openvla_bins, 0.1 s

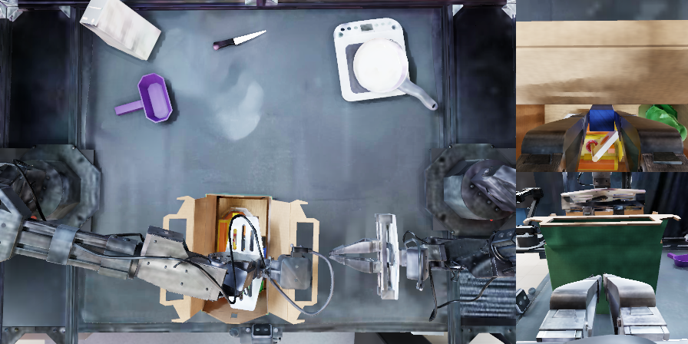R 143 154 686, -100 1 4, 0 -100 7, 0. L 4 151 704, 32 4 95, -4 100 -3, 22. Camera 852, -1 -4 -100

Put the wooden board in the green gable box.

128 128 128 128 128 128 0 128 128 129 128 128 128 0
